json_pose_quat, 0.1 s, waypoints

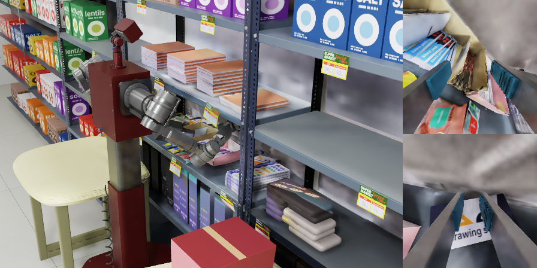R 650 -240 64, 71 15 -69, 21 -98 0, 24. L 403 81 96, 92 -12 -36, 18 -69 70, 61. Camera -848 -1966 1091, 50 78 -38, 84 -54 0
{"right": {"position": [0.650, -0.240, 0.064], "rotation": [0.040, -0.914, -0.095, -0.392], "gripper": 0.024}, "left": {"position": [0.403, 0.081, 0.096], "rotation": [0.264, 0.773, 0.289, 0.499], "gripper": 0.061}}

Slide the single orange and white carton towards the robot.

{"left": {"position": [0.406, 0.089, 0.100], "rotation": [0.285, 0.754, 0.308, 0.505]}}
